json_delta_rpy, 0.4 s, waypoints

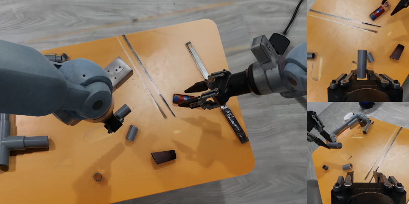R 430 -76 94, -1 79 -61, 81 -36 -47, 47. L 372 96 116, 6 -7 -100, -75 -67 0, 23. Camera 130 11 1084, 28 -1 -96, -4 -100 0

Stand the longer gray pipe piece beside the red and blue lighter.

{"right": {"position": {"x": -9.2, "y": 20.4, "z": 10.0}, "rotation": {"roll": 9.7, "pitch": 12.4, "yaw": -7.8}}, "left": {"position": {"x": -1.0, "y": 1.7, "z": -0.5}, "rotation": {"roll": 0.2, "pitch": 0.1, "yaw": -0.2}, "grip": 0.00}}
